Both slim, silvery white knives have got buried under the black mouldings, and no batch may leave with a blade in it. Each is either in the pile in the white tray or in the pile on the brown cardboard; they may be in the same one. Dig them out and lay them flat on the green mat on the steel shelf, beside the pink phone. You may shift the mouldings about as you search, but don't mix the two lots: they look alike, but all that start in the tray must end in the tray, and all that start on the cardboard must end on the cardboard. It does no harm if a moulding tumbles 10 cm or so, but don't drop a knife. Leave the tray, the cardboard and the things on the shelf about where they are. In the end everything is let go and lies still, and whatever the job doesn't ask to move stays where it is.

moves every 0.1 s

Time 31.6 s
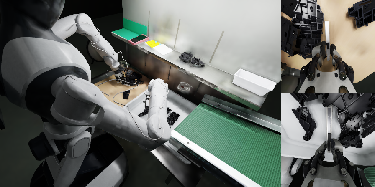C545 R521686381496600495590501456014e510611310 L460694475528595487460499408011e409563466

R498494486495500501490
R496497489
R497498490
R496499491e506486492
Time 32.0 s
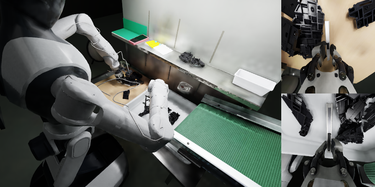C545 R520685377495600492590501456014e512607308 L460694476528595487460499408011e409563466

R496500493e507484494
R500498493
R498498493
R496499493
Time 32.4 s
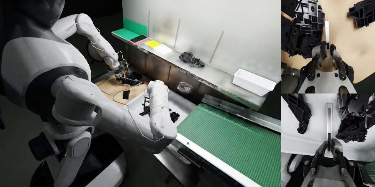C545 R519685374495600492590500456014e513603306 L460694476528595487460499408011e409563467

R497500495e505487497
R498500498e505488500
R503497499
hold
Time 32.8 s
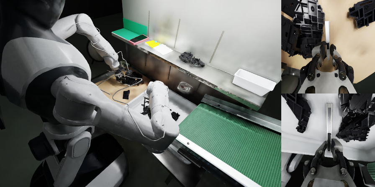C545 R518685373495600492590501456014e515600305 L460694476528595487460499408011e408562467

hold
hold
R499477500 L500476499
R499455501 L500453500
R499461512503500498490 L502448504500497499490
